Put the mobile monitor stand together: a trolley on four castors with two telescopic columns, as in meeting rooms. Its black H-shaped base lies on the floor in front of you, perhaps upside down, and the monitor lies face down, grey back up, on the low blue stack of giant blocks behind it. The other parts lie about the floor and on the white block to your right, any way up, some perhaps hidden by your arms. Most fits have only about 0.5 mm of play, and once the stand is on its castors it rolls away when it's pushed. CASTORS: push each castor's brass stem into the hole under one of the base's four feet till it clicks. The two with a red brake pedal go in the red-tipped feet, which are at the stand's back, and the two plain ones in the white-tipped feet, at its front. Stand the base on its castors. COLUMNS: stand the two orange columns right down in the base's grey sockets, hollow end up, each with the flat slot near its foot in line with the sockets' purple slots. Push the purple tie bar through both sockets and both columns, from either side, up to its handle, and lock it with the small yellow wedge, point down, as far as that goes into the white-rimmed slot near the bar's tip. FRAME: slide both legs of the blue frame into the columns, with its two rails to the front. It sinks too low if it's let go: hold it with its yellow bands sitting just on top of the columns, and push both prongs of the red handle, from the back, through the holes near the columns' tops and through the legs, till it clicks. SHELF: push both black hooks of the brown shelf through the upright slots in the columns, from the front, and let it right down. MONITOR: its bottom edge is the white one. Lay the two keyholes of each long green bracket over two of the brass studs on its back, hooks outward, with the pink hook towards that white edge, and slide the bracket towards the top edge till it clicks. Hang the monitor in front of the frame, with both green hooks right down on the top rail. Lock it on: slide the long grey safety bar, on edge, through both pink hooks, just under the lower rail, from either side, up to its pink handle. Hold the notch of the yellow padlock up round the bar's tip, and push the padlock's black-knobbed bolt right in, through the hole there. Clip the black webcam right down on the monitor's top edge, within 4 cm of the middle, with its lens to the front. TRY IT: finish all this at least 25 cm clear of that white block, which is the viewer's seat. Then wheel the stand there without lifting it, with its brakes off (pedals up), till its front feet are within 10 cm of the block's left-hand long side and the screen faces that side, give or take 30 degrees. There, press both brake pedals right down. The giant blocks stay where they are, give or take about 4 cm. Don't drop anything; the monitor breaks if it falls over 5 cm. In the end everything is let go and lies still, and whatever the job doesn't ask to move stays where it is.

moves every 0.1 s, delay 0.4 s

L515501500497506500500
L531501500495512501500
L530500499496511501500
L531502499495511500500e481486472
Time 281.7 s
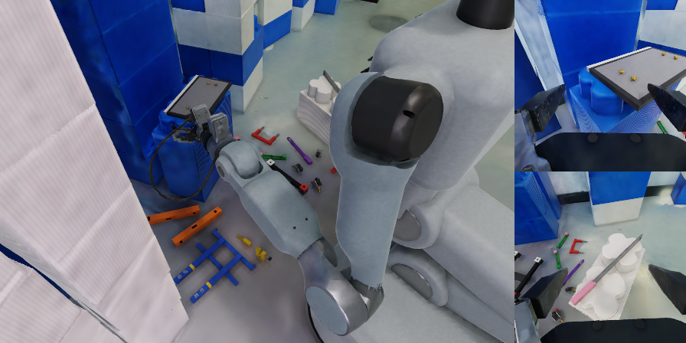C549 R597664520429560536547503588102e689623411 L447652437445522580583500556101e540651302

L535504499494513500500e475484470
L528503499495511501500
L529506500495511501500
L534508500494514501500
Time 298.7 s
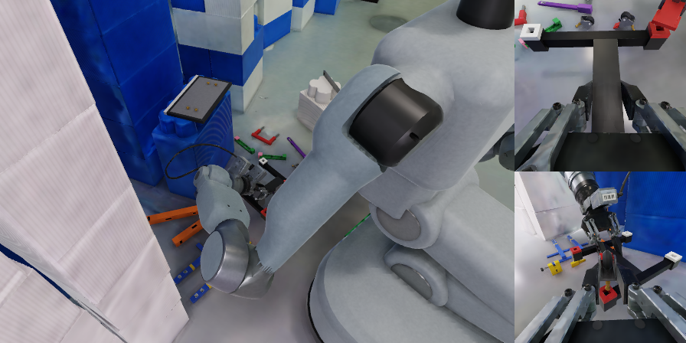C549 R531711423406528481480501598022e665644392 L509727427553571547566500425034e491638312

R500498501
R500498501
R499499501
hold
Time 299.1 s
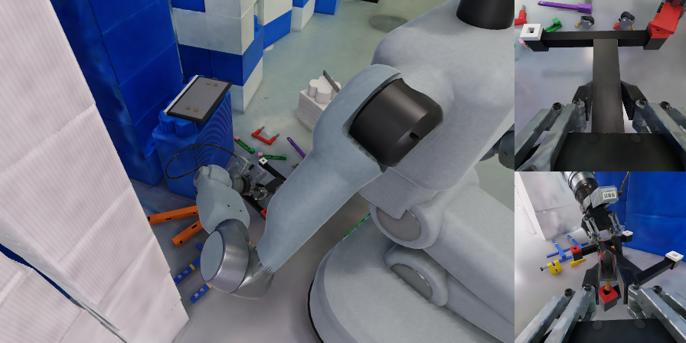C549 R530711423406528481480500598022e665644393 L509727427553571547566500425034e491638312

hold
R500501500499501501490
R500503499
R500505498
R499504499
R499503500
R499503500
R499505500e500501508
R499507500e499501509
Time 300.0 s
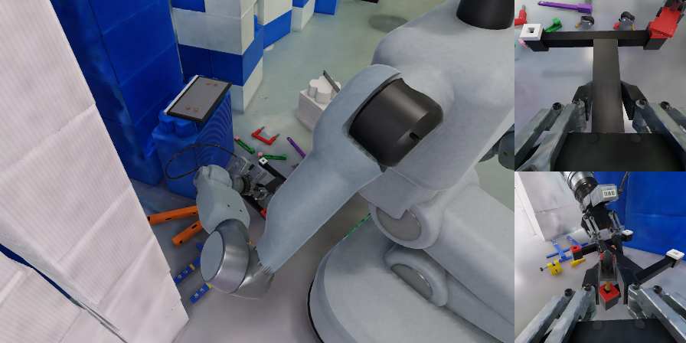C549 R531712423406527481481501598022e665644393 L509727427553571547566500425034e491638312

R501505500
R501506500
R500506501
R500506501
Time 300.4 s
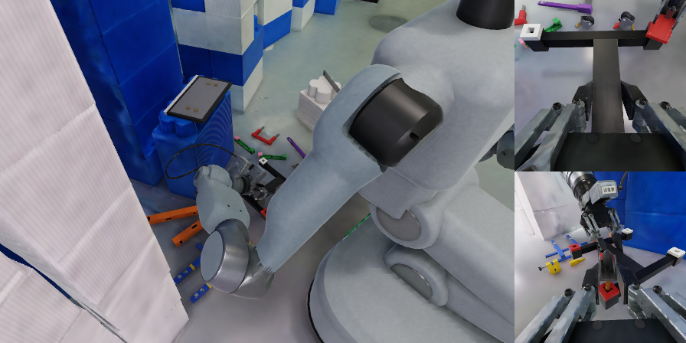C549 R530714422405527481481501598022e665644394 L509727426553571547566500425034e491638312

R499505500
R500506500
R500505500
R499504500
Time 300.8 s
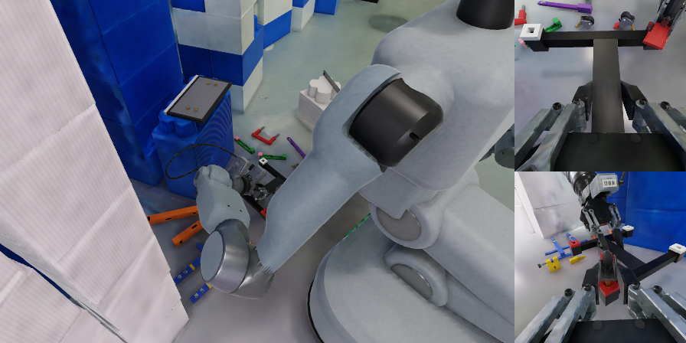C549 R530716423406527481481501598022e664645395 L509727427553571547566500425034e491638312

R499503500e500500507
R500503500e501500507
R500502500
R500502500
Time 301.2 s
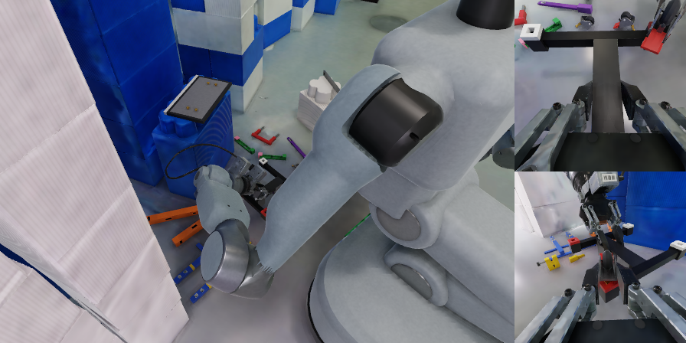C549 R530718423405527481481501598022e663645396 L509727427553571547566500425034e491638312

hold
hold
hold
hold
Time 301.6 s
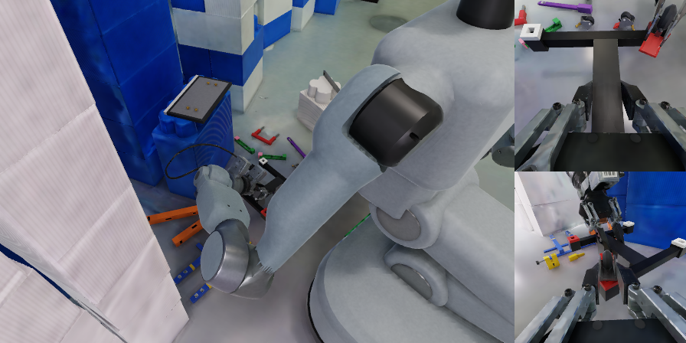C549 R530719422406527481481501598022e663645397 L509727427553571547566500425034e491638312

R500501501500500501517
R500501501500500501517
R500501500500500500515
R499499499500500500505
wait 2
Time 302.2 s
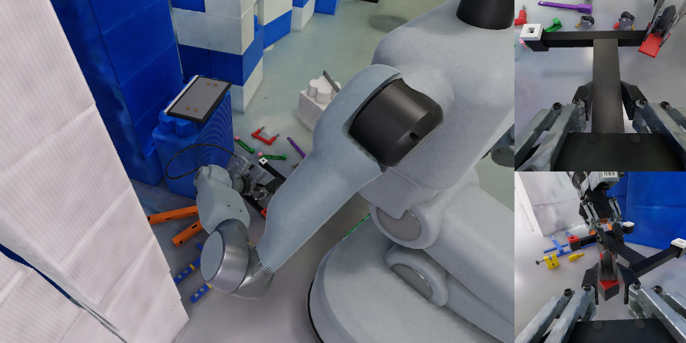C549 R531719423405526481481501598033e663645397 L509727427553571547566500425034e491638312

hold
R513495502
R528491505501499500500
R531494510504496498500
R523496511507493496500
R514497512510489495500
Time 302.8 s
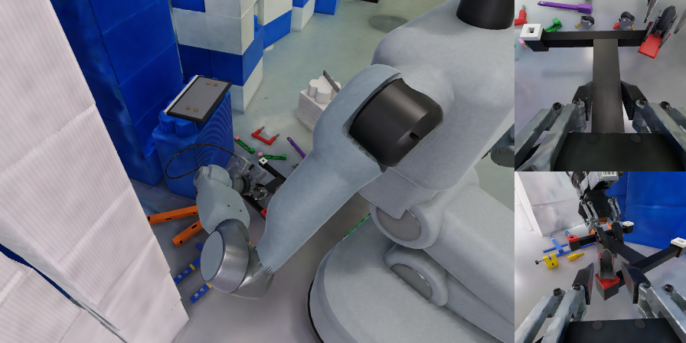C549 R531718423405526481481501598037e665644398 L509727427553571547566500425034e491638312

R511499512511487494500
R507498514512487494500
R507498513512487494500
R506499512512486494500
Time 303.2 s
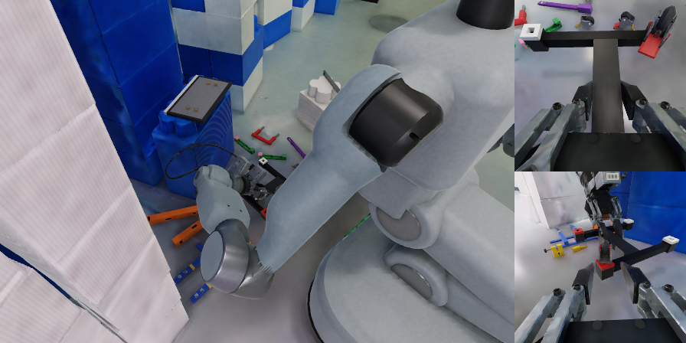C549 R542717426409533475471494596037e671640403 L509727427553571547566500425034e491638312

R506500512513486494500
R506500512513487494500
R506500511512487494500
R506500511512486494500
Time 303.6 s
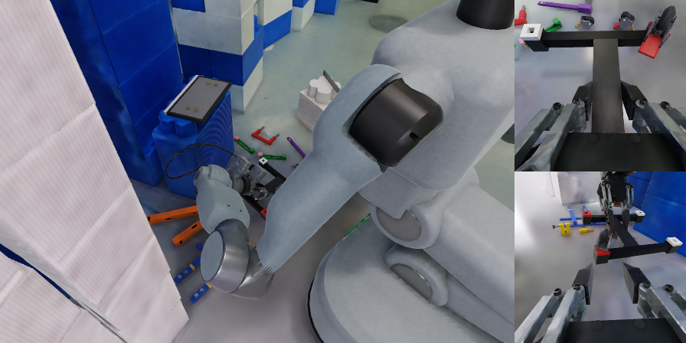C549 R546718431419547465452483586037e672638414 L509727427553571547566500425034e491638312

R506500511512486494500
R505501510512486493513
R505502510512487493513
R504502510512487494509
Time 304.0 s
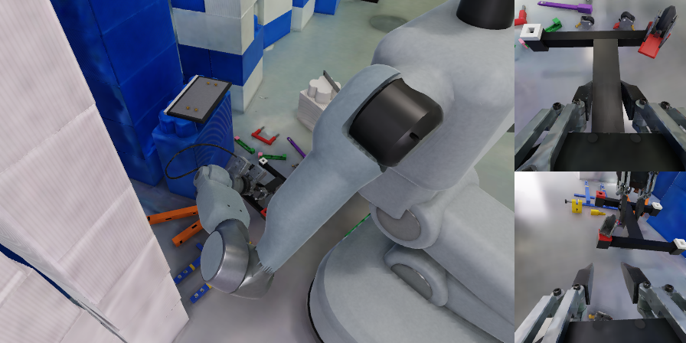C549 R549719435432561459435474571037e671637423 L509727427553571547566500425034e491638312

R505503509512486494500
R504503508512486494500
R504503509512487494500
R504504508511487494500
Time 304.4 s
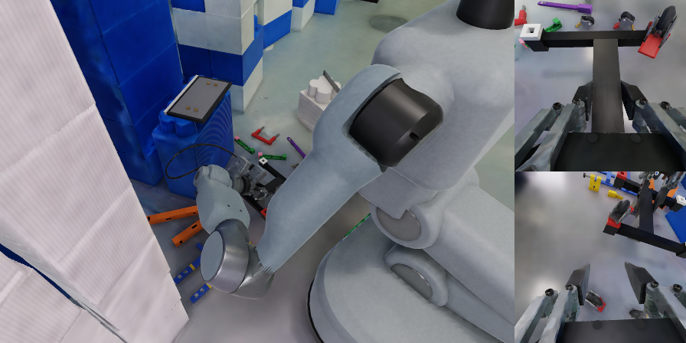C549 R552721439447574459420471552050e668636431 L509727427553571547566500425034e491638312

R504505507511486494500
R503506507512486494500
R502506505512486494500
R502506504511486494500
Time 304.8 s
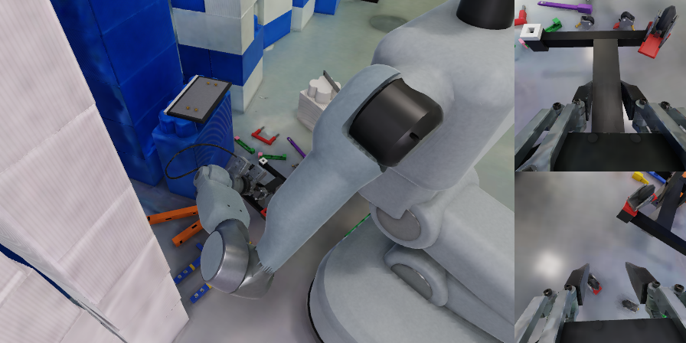C549 R555723442462585464409472531050e664636438 L509727427553571547566500425034e491638312

R501507504511486494500
R501508504512487494500
R501508502511487494500e484498516
R500508500510487494500e484497518
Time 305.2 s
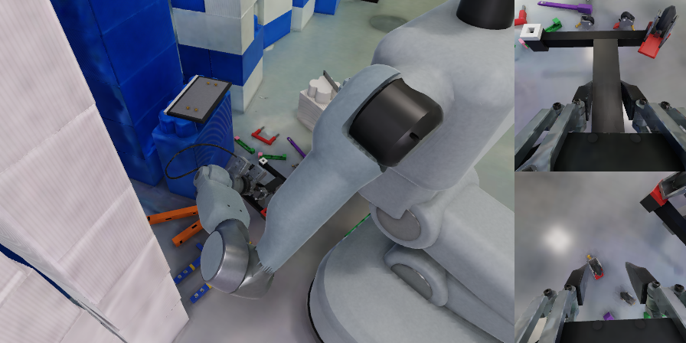C549 R557727446477594473403478507050e659637442 L509727427553571547566500425034e491638312

R502508504510489494500
R501507502507491495500
R501507501506492496500
R501507502507493496500e489498510
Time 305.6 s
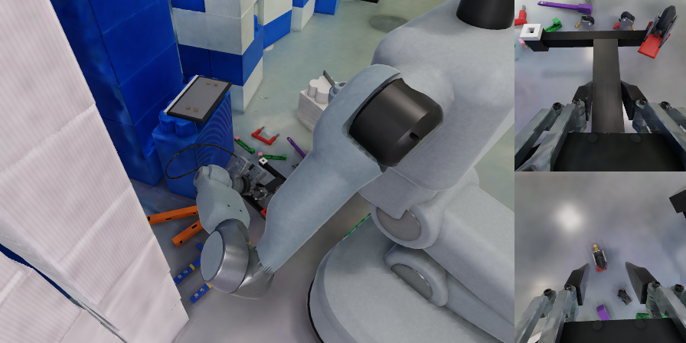C549 R558730447490599486402488486050e653638446 L509727427553571547566500425034e491638312

R501508500507493496500e488497512
R501506502506493497500
R501503501502497498500
hold
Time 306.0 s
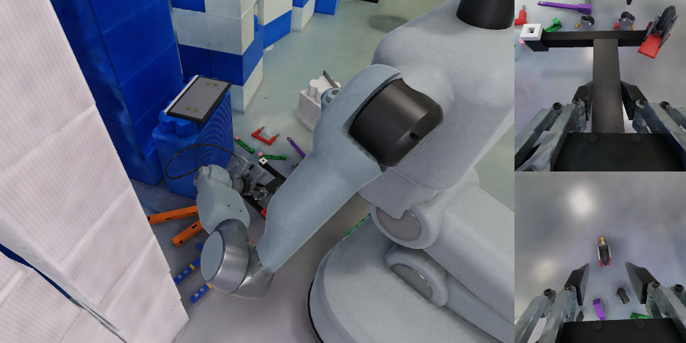C549 R558733448497600495404496474050e648638449 L509727427553571547566500425034e491638312

hold
hold
hold
R500509500
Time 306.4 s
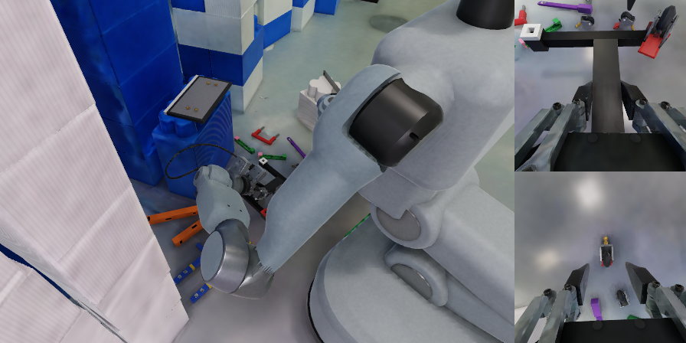C549 R558734448500600500405500469050e645638451 L509727427553571547566500425034e491638312

R499516499500499501500
R501515499
R503513498
R502512499e496498505
R502511498e496497506
R502507502
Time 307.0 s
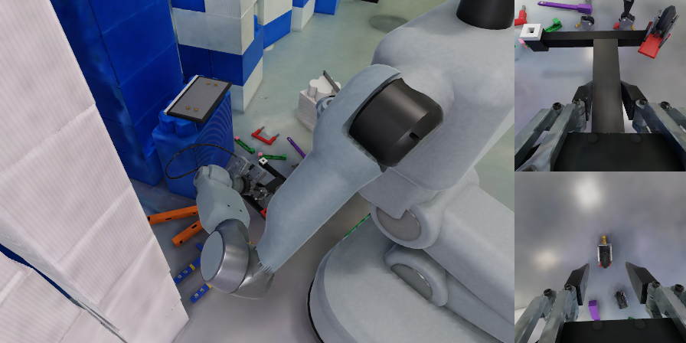C549 R558738448499600500405499468050e644638451 L509727427553571547566500425034e491638312

R502506502
R501507501
R500508500
R501508499
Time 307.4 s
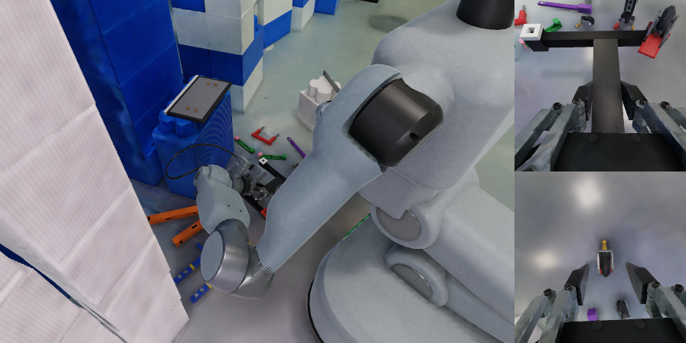C549 R558742448499600500405499468050e643638451 L509727427553571547566500425034e491638312

R501506499
R502503499501500499460e498498504
R501502499501500500460e498497504
R501500500500500500461
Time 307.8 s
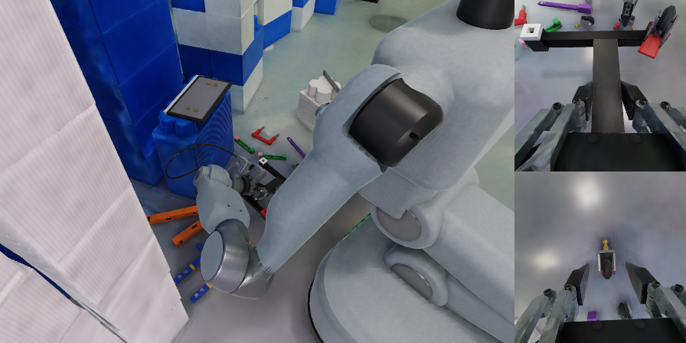C549 R558745448499600500405499468050e642638452 L509727427553571547566500425034e491638312

R502500501500500500479
R501500501500500500479
R501500502500500500479
hold
